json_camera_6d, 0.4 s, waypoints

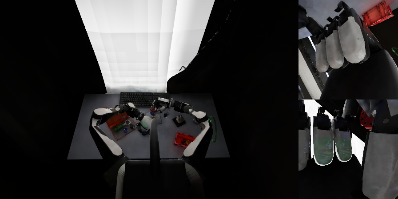R 33 92 1190, -74 41 -52, 65 63 -42, 21, tips 38 93 75, 40 49 82, 18 74 8, 34 71 -5, 48 69 -18. L -42 264 1200, -22 94 27, 94 28 -19, 28, tips 29 -96 89, 32 -45 95, 16 -73 20, 28 -76 2, 48 -71 -4. Camera 1170, 0 -55 -83
{"right": {"position": [0.033, 0.092, 1.190], "rotation": [-0.156, 0.654, 0.740, 0.650, 0.632, -0.422], "gripper": 0.021, "thumb": [0.038, 0.093, 0.075], "index": [0.040, 0.049, 0.082], "middle": [0.018, 0.074, 0.008], "ring": [0.034, 0.071, -0.005], "little": [0.048, 0.069, -0.018]}, "left": {"position": [-0.042, 0.264, 1.200], "rotation": [0.254, -0.210, 0.944, 0.941, 0.277, -0.192], "gripper": 0.028, "thumb": [0.029, -0.096, 0.089], "index": [0.032, -0.045, 0.095], "middle": [0.016, -0.073, 0.020], "ring": [0.028, -0.076, 0.002], "little": [0.048, -0.071, -0.004]}}

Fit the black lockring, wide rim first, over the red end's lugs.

{"right": {"position": [0.033, 0.092, 1.190], "rotation": [-0.156, 0.655, 0.739, 0.649, 0.632, -0.422], "gripper": 0.010, "thumb": [0.038, 0.093, 0.075], "index": [0.040, 0.049, 0.082], "middle": [0.018, 0.074, 0.008], "ring": [0.034, 0.071, -0.005], "little": [0.048, 0.069, -0.018]}, "left": {"position": [-0.041, 0.210, 1.148], "rotation": [0.219, -0.239, 0.946, 0.961, 0.219, -0.167], "gripper": 0.013, "thumb": [0.029, -0.096, 0.089], "index": [0.032, -0.045, 0.095], "middle": [0.016, -0.073, 0.020], "ring": [0.028, -0.076, 0.002], "little": [0.048, -0.071, -0.004]}}
